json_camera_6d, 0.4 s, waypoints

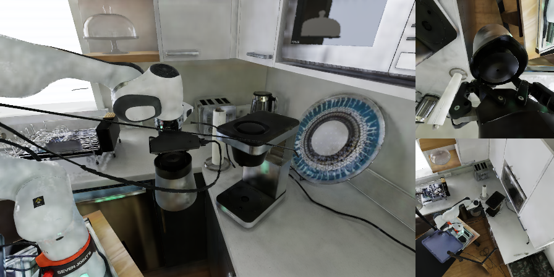R -128 65 742, -7 68 73, -97 11 -20, 85. Camera 601, -2 -90 -44
{"arm": {"position": [-0.128, 0.065, 0.742], "rotation": [0.213, 0.729, -0.650, -0.974, 0.111, -0.196], "gripper": 0.085}}

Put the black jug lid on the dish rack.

{"arm": {"position": [-0.218, 0.002, 0.869], "rotation": [0.211, 0.728, -0.653, -0.975, 0.108, -0.194], "gripper": 0.047}}
